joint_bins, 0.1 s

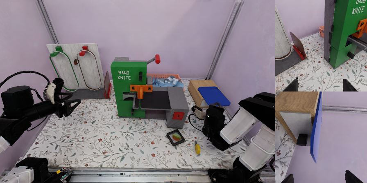R joints 25 98 10 73 56 -85, 318 -417 104, 82 -56 -11, 15 2 99, 73. L joints -4 36 32 -15 32 10, 252 292 252, 76 -59 -26, -62 -79 -1, 67. Camera -174 6 647, 77 1 -64, 0 -100 -1

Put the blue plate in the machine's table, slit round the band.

124 132 133 128 125 127 198 128 128 128 128 128 128 178
